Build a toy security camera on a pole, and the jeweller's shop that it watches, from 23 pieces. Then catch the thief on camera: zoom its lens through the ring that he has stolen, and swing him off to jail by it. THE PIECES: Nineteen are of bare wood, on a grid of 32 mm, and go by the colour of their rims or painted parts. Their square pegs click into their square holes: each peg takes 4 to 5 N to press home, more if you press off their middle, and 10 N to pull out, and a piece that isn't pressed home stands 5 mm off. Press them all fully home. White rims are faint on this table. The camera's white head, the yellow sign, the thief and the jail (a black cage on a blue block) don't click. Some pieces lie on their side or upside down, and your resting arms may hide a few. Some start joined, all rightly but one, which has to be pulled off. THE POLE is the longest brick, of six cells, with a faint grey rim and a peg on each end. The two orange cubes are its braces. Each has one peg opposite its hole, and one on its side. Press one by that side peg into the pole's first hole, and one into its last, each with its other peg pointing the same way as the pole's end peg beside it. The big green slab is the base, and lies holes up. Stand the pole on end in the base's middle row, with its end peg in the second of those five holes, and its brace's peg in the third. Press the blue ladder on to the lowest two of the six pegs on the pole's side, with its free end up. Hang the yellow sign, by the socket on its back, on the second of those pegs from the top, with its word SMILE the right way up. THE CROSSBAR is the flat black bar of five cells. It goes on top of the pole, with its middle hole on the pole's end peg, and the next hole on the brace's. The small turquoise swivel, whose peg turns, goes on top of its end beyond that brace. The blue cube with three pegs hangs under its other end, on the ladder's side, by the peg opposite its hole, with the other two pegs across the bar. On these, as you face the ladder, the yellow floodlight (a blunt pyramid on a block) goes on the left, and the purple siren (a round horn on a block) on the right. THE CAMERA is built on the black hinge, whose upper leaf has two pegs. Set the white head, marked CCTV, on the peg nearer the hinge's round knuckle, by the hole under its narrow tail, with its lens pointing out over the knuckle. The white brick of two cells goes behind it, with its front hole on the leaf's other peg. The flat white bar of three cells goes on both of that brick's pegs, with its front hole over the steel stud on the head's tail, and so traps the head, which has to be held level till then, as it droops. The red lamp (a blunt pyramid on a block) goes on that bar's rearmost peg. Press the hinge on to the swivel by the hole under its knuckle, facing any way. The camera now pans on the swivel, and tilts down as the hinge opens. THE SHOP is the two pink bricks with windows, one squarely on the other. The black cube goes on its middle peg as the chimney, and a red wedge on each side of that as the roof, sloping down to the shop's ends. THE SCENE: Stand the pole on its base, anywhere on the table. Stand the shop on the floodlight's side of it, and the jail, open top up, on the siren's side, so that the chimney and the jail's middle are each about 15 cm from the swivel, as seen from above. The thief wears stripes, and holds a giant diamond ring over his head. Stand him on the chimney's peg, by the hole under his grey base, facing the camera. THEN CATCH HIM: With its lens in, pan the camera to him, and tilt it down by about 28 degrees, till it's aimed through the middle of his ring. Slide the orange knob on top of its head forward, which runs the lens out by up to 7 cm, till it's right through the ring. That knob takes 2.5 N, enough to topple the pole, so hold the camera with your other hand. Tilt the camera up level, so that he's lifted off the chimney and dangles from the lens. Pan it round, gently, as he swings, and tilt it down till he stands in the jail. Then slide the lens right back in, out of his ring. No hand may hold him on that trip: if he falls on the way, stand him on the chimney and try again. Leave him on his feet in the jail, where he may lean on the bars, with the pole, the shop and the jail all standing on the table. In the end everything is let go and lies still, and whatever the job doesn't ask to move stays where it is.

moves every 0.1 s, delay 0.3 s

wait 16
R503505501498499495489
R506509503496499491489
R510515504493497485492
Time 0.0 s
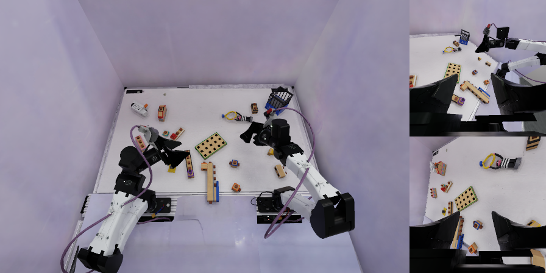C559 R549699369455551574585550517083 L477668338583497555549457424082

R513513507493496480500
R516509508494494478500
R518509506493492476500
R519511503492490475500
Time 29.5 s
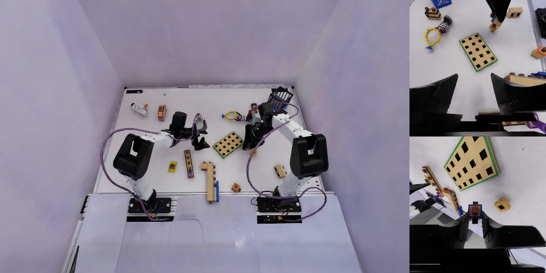C559 R548717361451587502587549505031 L502717374591538514516497401082

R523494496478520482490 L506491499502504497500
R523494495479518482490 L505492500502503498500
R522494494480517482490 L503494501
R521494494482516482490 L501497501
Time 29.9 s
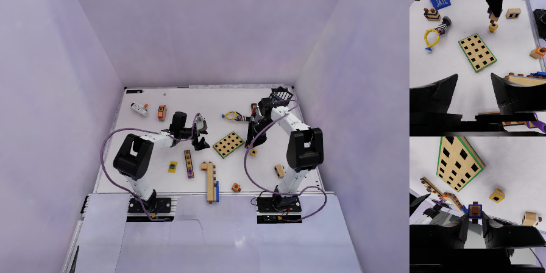C559 R552715363463592491591535480031 L502717373592537512514497401082

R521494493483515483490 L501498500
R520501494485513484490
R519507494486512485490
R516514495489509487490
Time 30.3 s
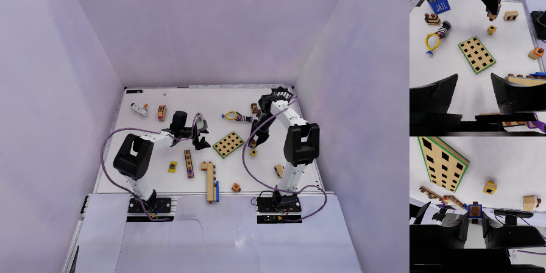C559 R556713363472594480591519464031 L503715373593536511513498401082

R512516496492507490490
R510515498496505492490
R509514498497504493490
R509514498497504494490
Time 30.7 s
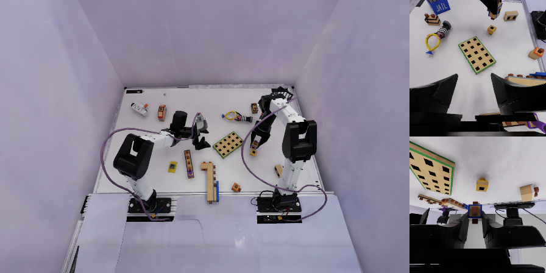C559 R559714362478594472589507455031 L503715373593536511513498401082

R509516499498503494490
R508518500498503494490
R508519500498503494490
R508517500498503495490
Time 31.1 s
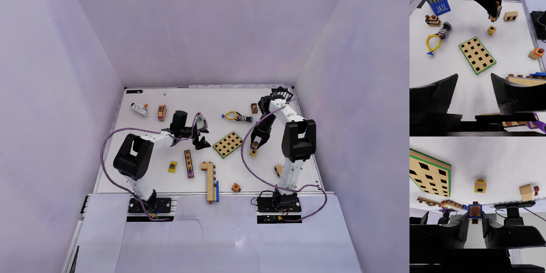C559 R559716361480593470588504453031 L503715373593535511512499401082

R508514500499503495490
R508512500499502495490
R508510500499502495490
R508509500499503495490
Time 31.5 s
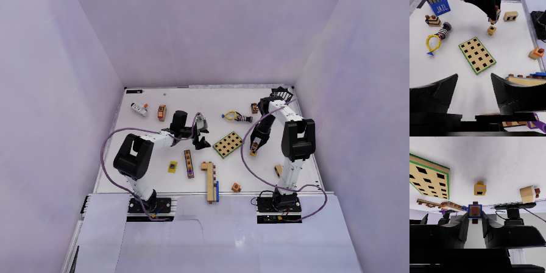C559 R559718361480593470588504453031 L503715373593535511512499401082

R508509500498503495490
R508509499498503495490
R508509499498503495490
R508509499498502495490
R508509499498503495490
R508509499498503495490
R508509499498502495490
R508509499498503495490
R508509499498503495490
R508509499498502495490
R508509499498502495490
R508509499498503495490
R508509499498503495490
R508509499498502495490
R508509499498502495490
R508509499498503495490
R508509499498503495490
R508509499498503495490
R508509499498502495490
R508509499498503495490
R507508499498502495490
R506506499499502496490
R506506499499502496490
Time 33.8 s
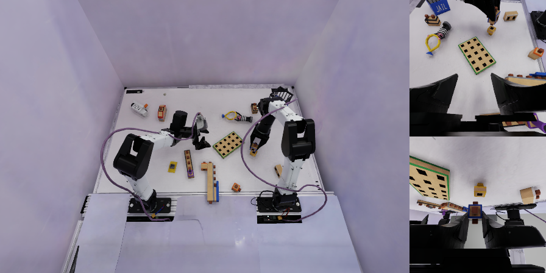C559 R559719361480593470588503453031 L503715373593536511512499401082

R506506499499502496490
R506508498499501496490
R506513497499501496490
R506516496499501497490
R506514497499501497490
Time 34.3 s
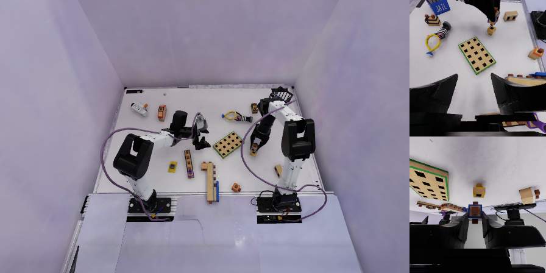C559 R560720361481593470588502452031 L503715373593536511512499401082

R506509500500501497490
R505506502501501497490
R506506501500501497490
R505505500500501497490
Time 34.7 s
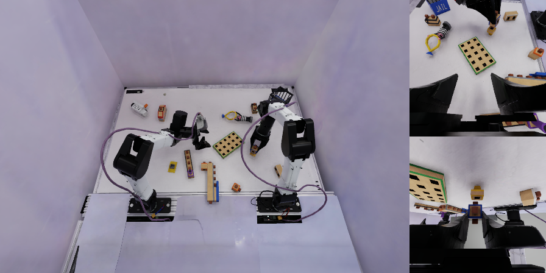C559 R560722360481593469588501452031 L503715373593536511512499401082

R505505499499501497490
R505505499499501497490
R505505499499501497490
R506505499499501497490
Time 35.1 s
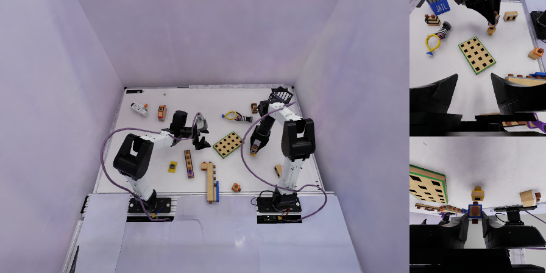C559 R560722360481593470588502452031 L503715373593536511512499401082

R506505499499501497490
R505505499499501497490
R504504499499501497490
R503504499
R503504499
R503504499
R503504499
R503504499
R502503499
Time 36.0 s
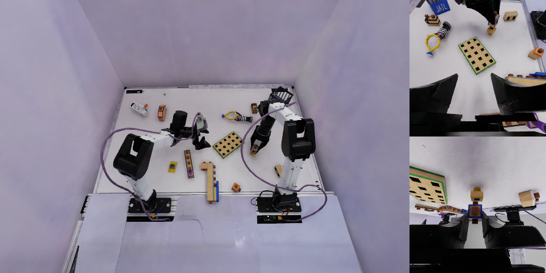C559 R561723360482594470588501452031 L503715373593536511512499401082

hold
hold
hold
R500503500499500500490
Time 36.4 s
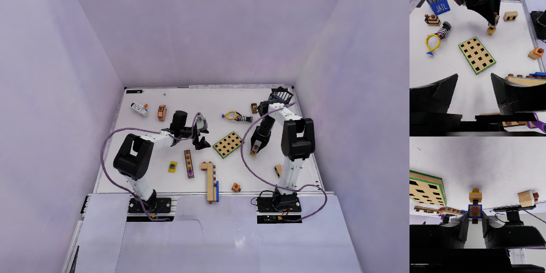C559 R561724360483594469587499451031 L503715373593536511512499401082

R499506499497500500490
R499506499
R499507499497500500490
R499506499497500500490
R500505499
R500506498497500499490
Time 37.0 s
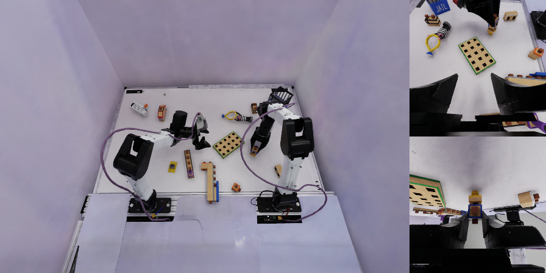C559 R561725360484593467587498451031 L503715373593536511512499401082

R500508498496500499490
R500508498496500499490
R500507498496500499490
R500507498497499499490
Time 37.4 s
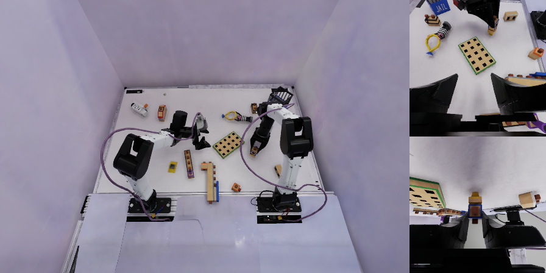C559 R561726360483592466587497451031 L503715373593536511512499401082

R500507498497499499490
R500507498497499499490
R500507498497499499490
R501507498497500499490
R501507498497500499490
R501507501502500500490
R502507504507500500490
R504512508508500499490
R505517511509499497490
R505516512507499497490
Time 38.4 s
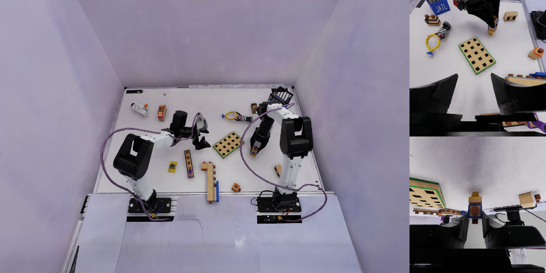C559 R561726360483592465587497451031 L503715373593536511512499401082

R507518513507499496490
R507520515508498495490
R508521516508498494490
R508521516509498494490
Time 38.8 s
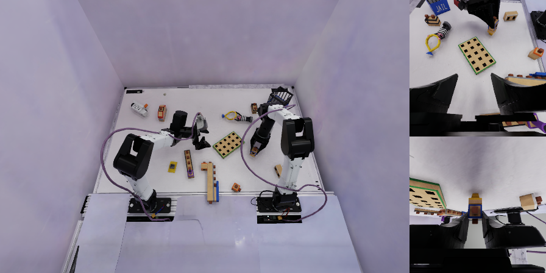C559 R561727360482593468587499450031 L503715373593536511512499401082

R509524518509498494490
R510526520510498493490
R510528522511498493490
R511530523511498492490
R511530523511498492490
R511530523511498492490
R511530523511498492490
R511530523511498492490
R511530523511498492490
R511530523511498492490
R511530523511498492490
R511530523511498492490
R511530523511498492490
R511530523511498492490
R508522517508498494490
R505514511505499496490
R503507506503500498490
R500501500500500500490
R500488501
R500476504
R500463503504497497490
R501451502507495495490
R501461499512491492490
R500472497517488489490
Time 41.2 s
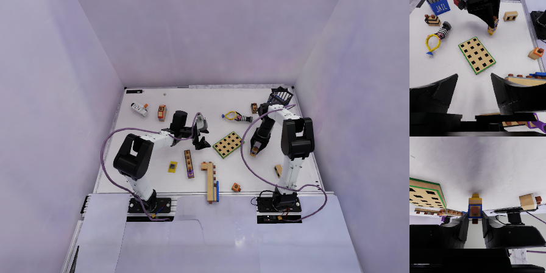C559 R561727360482593468586499450031 L503715373593536511512499401082

R499484499521485487490
R500495502522485486490
R501500509525486486490
R502500516527487487490
